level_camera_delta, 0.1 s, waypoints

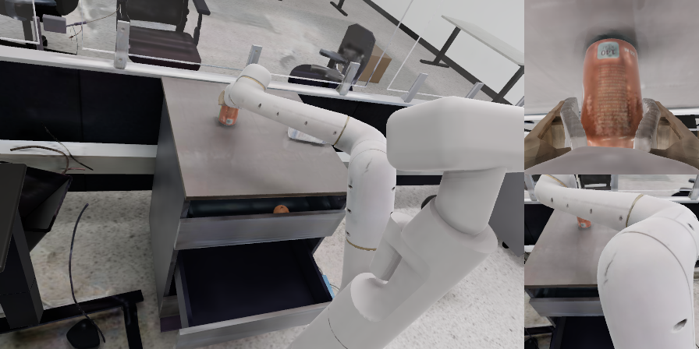R 74 620 1066, -10 68 73, -99 0 -14, 66. Camera 700, 19 64 75, 96 -29 0

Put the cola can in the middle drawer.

R501495498500501500459
